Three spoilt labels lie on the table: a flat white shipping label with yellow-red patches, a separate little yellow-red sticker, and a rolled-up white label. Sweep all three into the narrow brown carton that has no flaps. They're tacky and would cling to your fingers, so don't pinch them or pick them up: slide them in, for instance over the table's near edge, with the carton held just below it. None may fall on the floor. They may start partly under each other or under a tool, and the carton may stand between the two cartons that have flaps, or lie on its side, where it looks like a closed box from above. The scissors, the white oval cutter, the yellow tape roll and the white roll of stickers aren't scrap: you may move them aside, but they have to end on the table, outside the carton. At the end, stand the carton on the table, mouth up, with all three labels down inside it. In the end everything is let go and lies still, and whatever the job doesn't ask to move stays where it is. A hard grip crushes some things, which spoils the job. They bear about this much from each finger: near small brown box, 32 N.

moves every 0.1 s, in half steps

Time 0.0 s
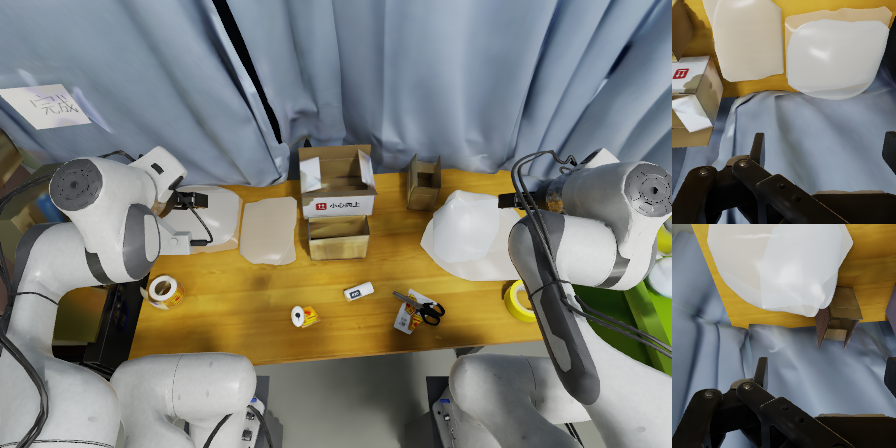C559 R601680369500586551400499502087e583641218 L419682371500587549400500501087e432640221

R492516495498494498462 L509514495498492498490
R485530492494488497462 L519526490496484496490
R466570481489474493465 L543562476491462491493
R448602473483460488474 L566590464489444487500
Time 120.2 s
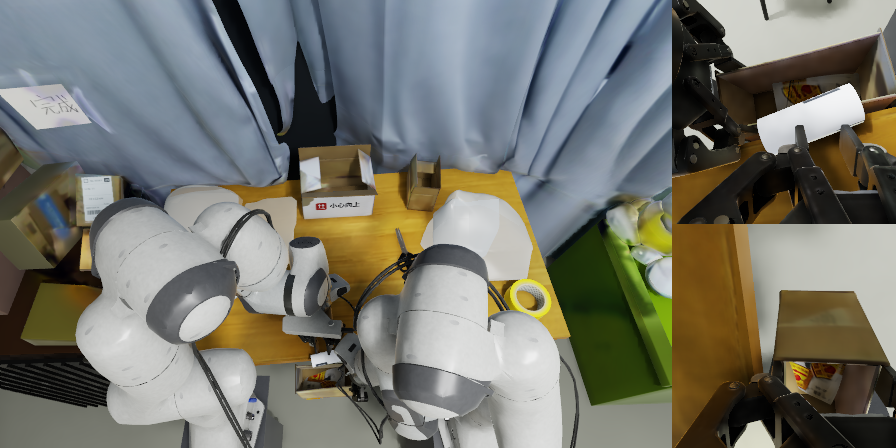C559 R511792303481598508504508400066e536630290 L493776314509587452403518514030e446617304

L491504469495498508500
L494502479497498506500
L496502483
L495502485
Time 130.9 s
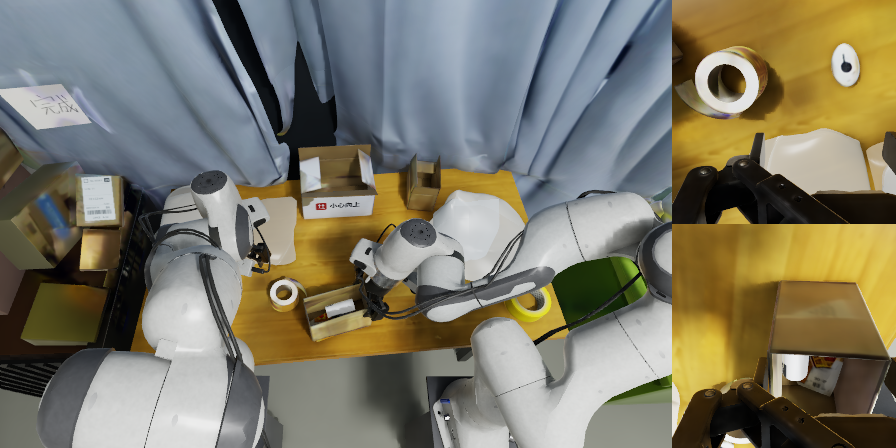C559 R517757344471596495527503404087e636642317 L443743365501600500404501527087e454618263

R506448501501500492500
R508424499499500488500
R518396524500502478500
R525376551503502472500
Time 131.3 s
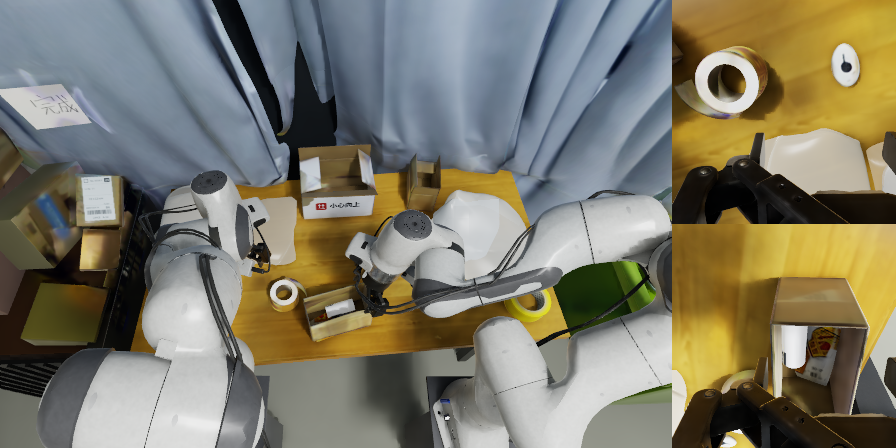C559 R518746344479598496526502403087e638642313 L443743365501600500404501527087e454618263

R531372577505502466500
R533372590504500464500
R527402575501498468500
R518430558501498474500
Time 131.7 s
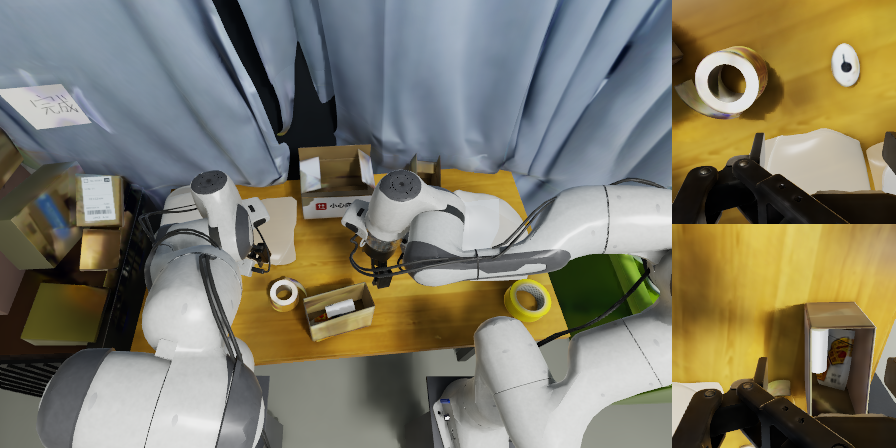C559 R524729356493600501522502403087e637640311 L443743365501600500404501527087e454618263

R505464533498496482500
R498484516497494488500
R497496506497492492500
R498498502497492494500
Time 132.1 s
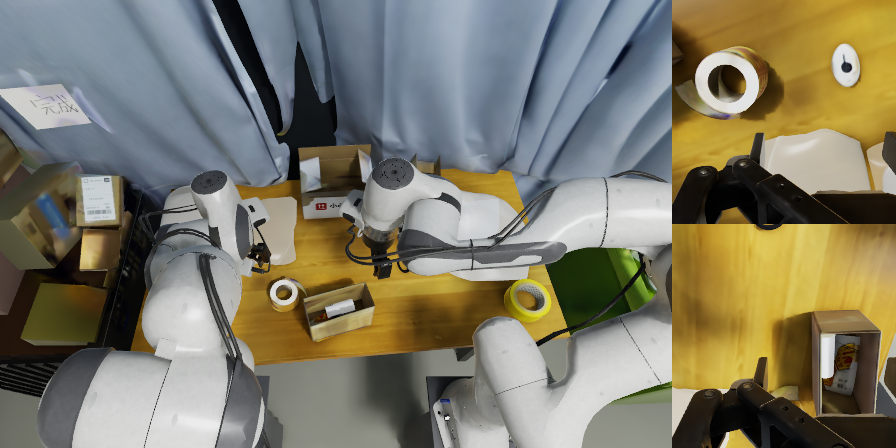C559 R524726359497600501522502402087e635638312 L443743365501600499404501527087e454618263

R496498500497494494500
R496496500496494496500
R496496502496494496500
R496498504498496496500
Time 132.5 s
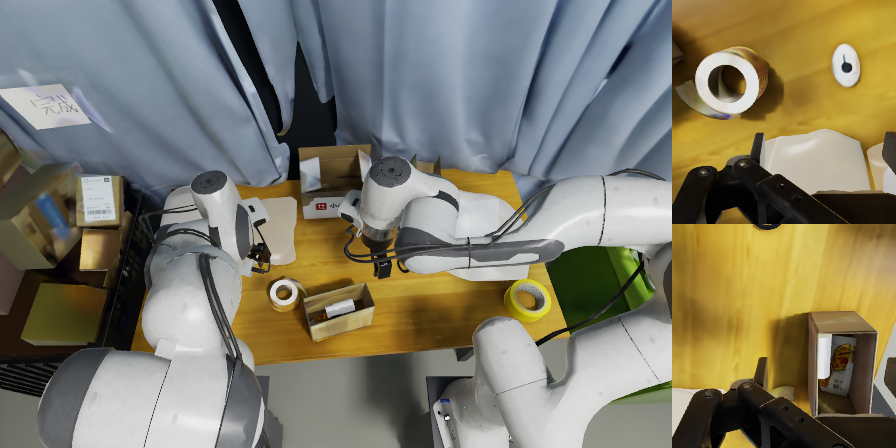C559 R524725358499600500524500403087e633637312 L443743365501600499404501527087e454618263

R498498504
hold
hold
hold
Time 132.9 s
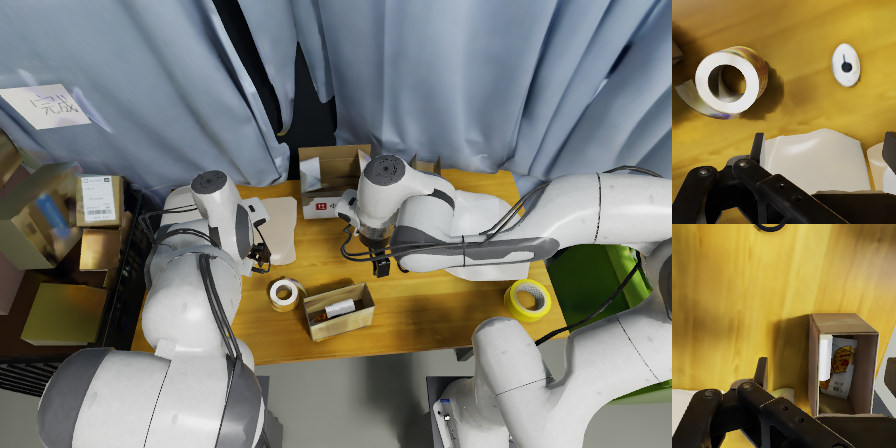C559 R524725359501600500525500403087e631635312 L443743365501600499404501527087e454618263

hold
hold
hold
hold
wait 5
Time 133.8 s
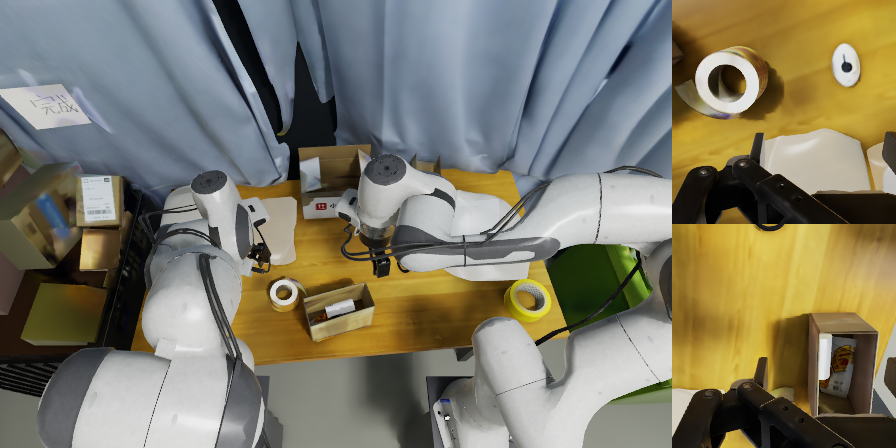C559 R524725359500600500525500403087e631635312 L443743365501600499404501527087e454618263

hold
R502504498
hold
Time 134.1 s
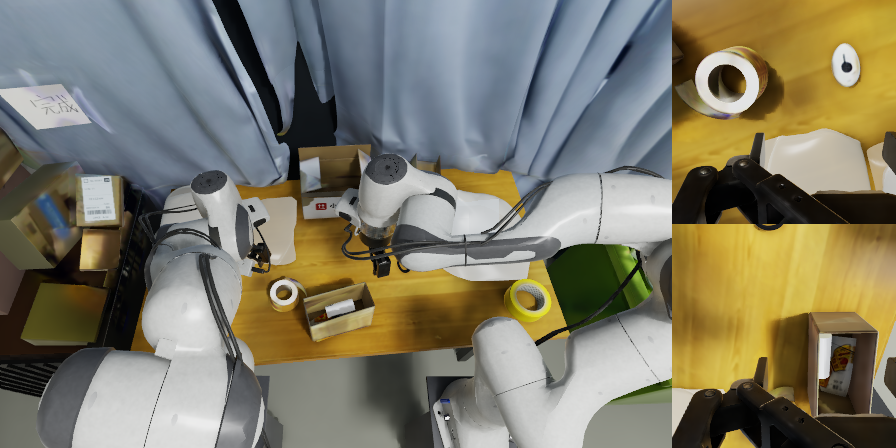C559 R524725359500600499525499403087e632636312 L443743365501600499404501527087e454618263

done
